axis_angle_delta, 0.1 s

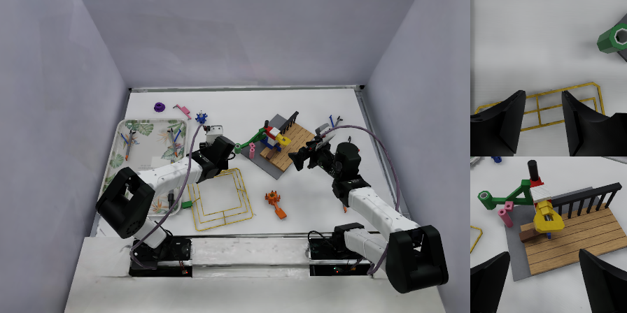R 314 -181 167, 80 55 -24, 56 -83 -4, 82. L 312 125 90, 73 3 -69, 5 -100 0, 43. Camera -173 54 959, 50 0 -87, -1 -100 0

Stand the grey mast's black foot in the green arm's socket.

right position: -0.6 0.8 2.3; rotation: 0.10 -0.59 0.80 8.3; gripper: 8.3
left position: -1.7 5.7 -0.1; rotation: 0.05 0.98 0.18 11.6; gripper: 3.9
